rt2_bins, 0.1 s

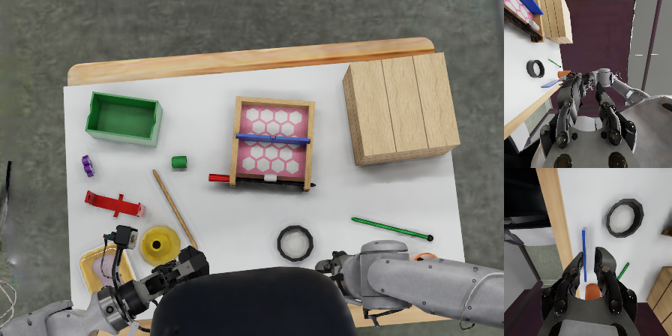R 178 -153 76, 0 27 -96, 100 -4 -1, 19. L 225 77 219, 42 -91 0, 0 0 100, 25. Camera 186 -9 1345, 17 -1 -99, -8 -100 0

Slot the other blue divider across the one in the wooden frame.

0 126 127 127 128 128 128 214 128 128 128 128 128 128 203
